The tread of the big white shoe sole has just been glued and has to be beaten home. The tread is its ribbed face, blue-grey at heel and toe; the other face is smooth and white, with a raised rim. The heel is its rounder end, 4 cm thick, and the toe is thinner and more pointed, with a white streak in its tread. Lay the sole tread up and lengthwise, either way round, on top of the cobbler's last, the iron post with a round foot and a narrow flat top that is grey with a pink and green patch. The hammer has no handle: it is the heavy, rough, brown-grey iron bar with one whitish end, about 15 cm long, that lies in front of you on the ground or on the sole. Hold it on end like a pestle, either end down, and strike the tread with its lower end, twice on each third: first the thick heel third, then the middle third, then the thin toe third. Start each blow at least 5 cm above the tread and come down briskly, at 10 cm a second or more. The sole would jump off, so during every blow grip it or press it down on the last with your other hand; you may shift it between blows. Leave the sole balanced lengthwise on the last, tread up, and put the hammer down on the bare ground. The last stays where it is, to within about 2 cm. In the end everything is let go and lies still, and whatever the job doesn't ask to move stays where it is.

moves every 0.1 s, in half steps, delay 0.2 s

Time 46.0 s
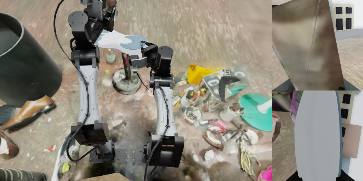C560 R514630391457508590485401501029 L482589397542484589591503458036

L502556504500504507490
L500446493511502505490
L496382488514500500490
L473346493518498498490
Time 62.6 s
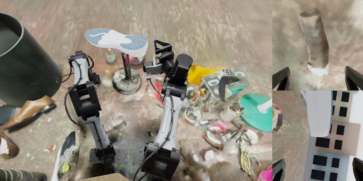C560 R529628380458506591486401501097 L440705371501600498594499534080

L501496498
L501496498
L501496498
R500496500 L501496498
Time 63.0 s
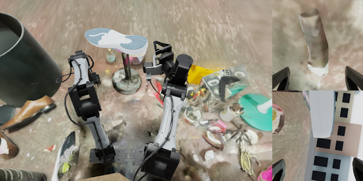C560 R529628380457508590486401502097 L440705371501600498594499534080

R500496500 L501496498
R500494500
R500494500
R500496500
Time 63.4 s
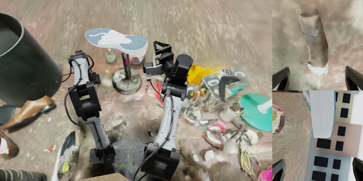C560 R529629380457508590486401502097 L440704371501600499594499534080

R500494500
R500494500
R500494500
R500494500
R500494500
R500494500
R500494500
R500494500
R500494500
R500496500
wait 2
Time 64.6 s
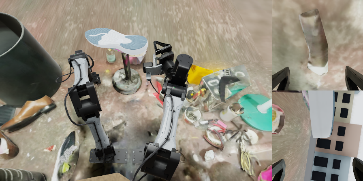C560 R529628380457508590486401502097 L440704371501600499594499534080

done
